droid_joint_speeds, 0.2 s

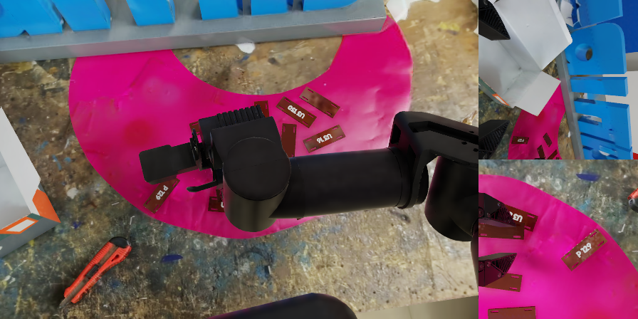R joints -57 -20 85 -112 26 81 81, 356 6 35, 0 10 -100, 99 12 1, 38. L joints 27 25 76 -151 9 73 -87, 262 446 297, 75 -31 -58, -38 -93 1, 103. Camera 148 -23 850, 29 -1 -96, -14 -99 -4

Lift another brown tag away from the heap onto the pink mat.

[0.19, -0.21, -0.08, -0.32, 0.13, 0.38, -0.02, 0.61, 0.00, 0.00, 0.00, 0.00, 0.00, 0.00, 0.00, 0.00]
